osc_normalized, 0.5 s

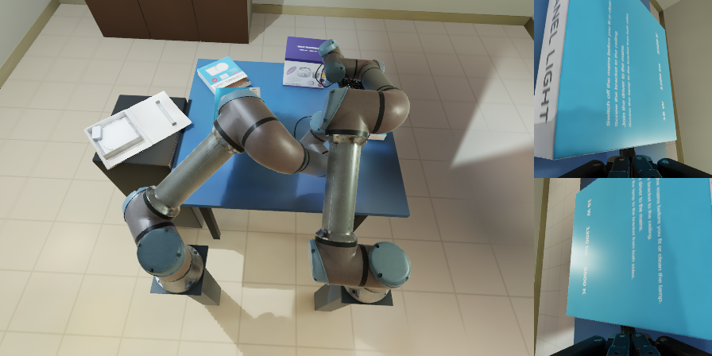R 779 -373 28, -17 -63 -76, 2 77 -64, 0. L 576 -370 22, 28 -73 -62, -2 -65 76, 0. Camera -189 28 986, 49 1 -87, 5 -100 2

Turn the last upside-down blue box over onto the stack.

[-0.042, 0.327, 0.292, 0.054, 0.000, -0.056, 0.99, -0.043, 0.361, 0.290, 0.056, -0.009, -0.046, 1.00]
